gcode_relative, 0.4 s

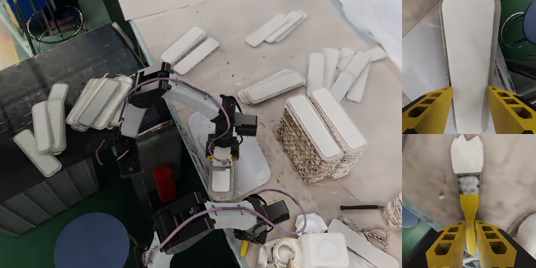R 321 -182 14, 5 10 -99, 84 -55 -1, 17. L 313 88 45, -6 -17 -98, -95 32 0, 56. Camera 83 -496 1225, 13 50 -85, 97 -26 0

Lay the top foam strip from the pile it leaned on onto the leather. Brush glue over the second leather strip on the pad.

T1 G91 G1 X0.0 Y0.0 Z0.0 A0.0 B0.0 C0.0 S13.7
T2 G91 G1 X0.3 Y-0.3 Z0.0 A0.0 B0.0 C0.0 S54.5
